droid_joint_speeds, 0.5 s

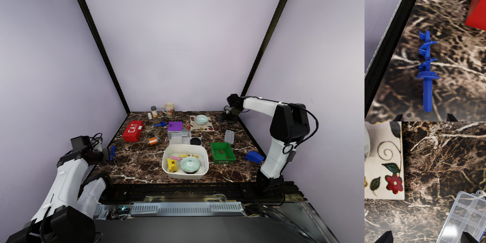R joints 10 106 88 -53 -4 14, 417 -317 123, 31 11 -94, -5 -99 -14, 67. L joints 31 32 23 -45 7 9, 173 479 81, 55 20 -81, 33 -94 -1, 42. Camera -170 14 643, 76 -1 -65, -1 -100 0

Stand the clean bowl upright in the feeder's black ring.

[0.03, 0.51, 0.68, -0.06, -0.16, -0.31, 0.51, 0.00, 0.00, 0.00, 0.00, 0.00, 0.00, 0.55]
